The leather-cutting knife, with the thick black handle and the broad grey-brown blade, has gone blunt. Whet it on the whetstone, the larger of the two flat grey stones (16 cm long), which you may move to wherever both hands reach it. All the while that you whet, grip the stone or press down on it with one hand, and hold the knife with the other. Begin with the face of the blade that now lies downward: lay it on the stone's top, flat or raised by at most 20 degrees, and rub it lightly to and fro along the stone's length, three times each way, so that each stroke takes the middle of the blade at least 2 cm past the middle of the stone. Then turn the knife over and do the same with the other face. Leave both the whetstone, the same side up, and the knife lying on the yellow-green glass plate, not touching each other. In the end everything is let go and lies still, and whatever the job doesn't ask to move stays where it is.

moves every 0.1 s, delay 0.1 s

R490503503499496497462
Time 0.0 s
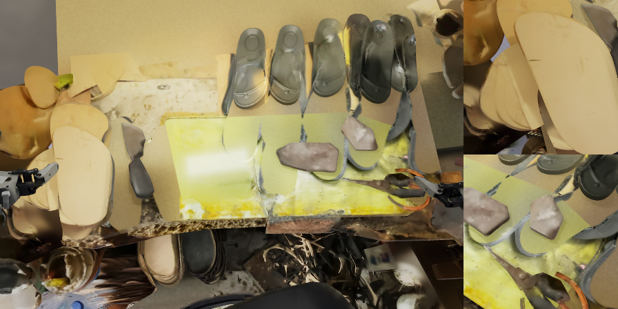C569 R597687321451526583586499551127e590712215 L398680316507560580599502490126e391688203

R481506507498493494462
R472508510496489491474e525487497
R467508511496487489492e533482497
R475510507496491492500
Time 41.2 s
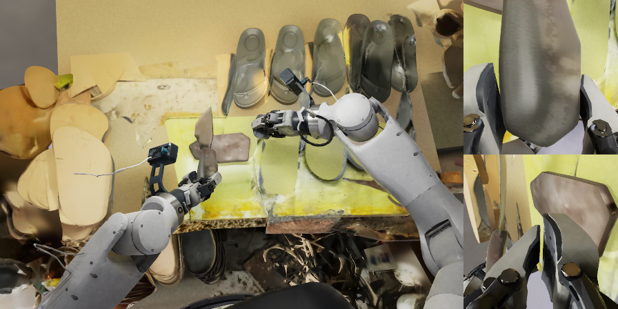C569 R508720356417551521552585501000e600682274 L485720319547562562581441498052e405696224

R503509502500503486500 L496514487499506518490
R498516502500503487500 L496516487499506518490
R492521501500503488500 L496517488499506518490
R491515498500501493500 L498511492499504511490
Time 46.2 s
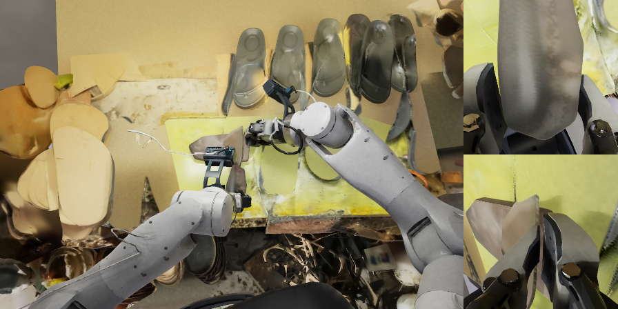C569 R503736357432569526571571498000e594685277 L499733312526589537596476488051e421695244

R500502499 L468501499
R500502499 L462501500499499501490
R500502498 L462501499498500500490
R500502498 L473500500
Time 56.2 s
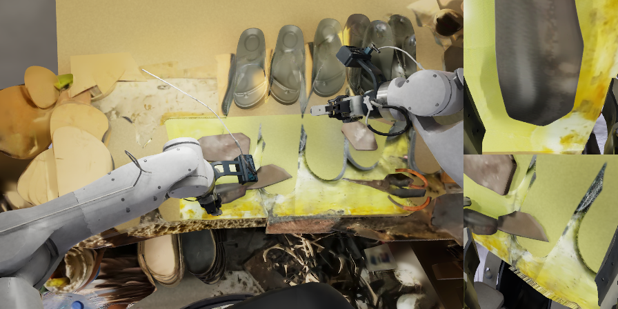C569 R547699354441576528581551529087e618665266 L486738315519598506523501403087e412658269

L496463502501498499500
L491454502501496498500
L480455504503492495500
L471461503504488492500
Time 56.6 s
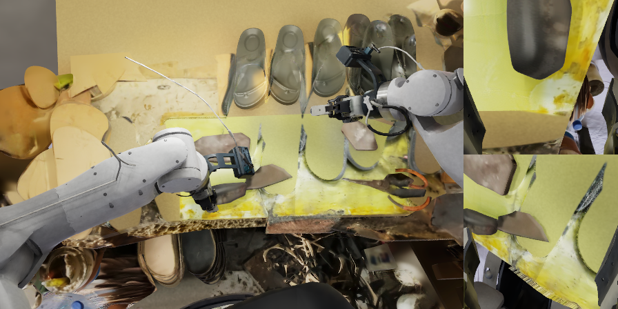C569 R547699354441576528581551529087e618665266 L483725315521598507527501404087e406653267

L464468501504486492500
L464470500504486492500
L464471499504486491500
L464472499504486491500
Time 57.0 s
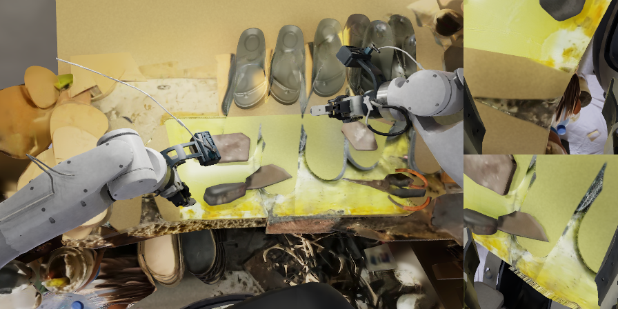C569 R547699354441576528581551529087e618665266 L469712314530594517546502411087e391648255

L464473499504486492500
L463472500504486492500
L478483500503491495500
L493494501502497499500
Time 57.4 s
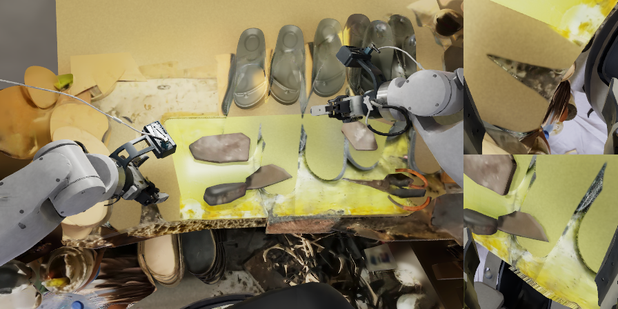C569 R547699354441576528581551529087e618665266 L454702313535589528562500422087e379645241

L502499499
hold
hold
hold
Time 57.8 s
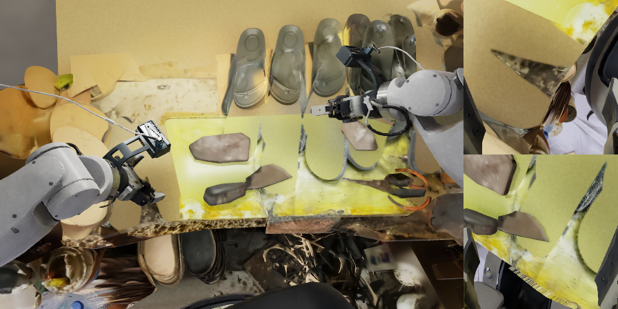C569 R547699354441576528581551529087e618665266 L454702313536589529563500422087e378644239

hold
hold
hold
hold
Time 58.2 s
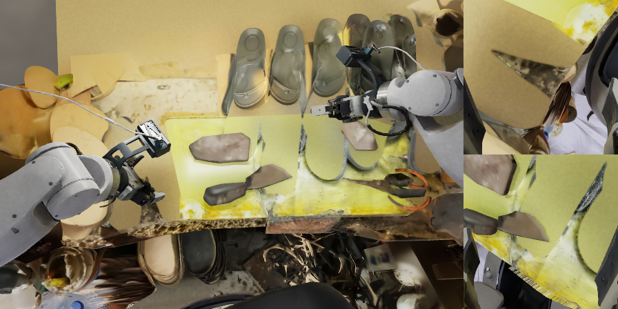C569 R547699354441576528581551529087e618665266 L454702313536589530563501422087e378644239

hold
hold
hold
hold
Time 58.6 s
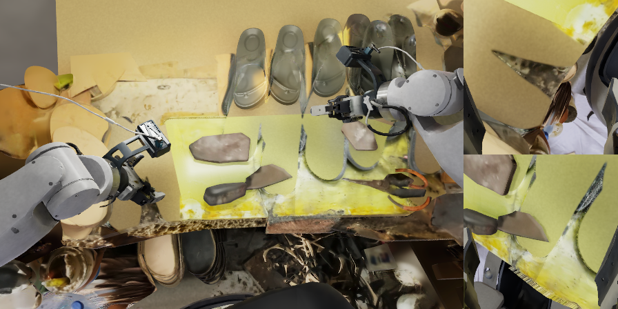C569 R547699354441576528581551529087e618665266 L454702313536589530563501422087e378644239

hold
hold
hold
hold
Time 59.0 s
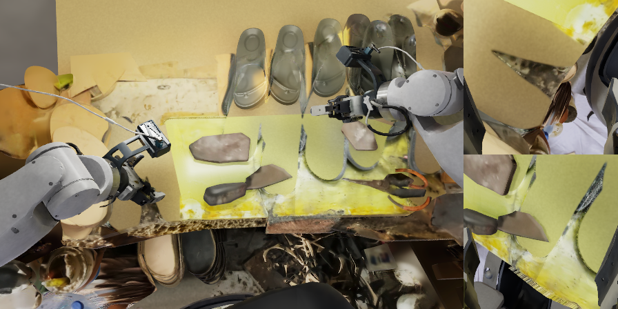C569 R547699354441576528581551529087e618665266 L454702313536589530563501422087e378644239

done
